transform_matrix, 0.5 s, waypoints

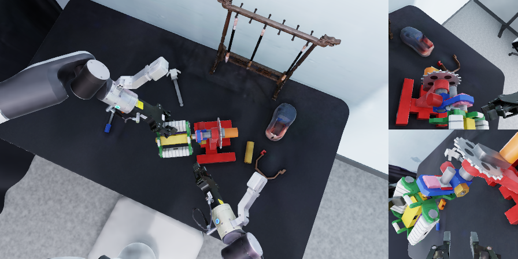R 405 -72 181, 55 70 -45, 8 -58 -81, 28. L 470 57 235, 10 -77 -63, -75 -47 46, 20. Camera 321 -96 1029, 21 11 -97, 48 -88 0
right matrix: 0.835 0.078 0.545 0.405 -0.406 -0.582 0.705 -0.072 0.372 -0.810 -0.454 0.181; gripper: 0.028
left matrix: 0.650 -0.753 0.103 0.470 -0.427 -0.474 -0.770 0.057 0.628 0.457 -0.630 0.235; gripper: 0.020

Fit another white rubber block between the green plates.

left matrix: 0.503 -0.820 0.272 0.475 -0.519 -0.539 -0.664 0.060 0.691 0.193 -0.697 0.227; gripper: 0.000
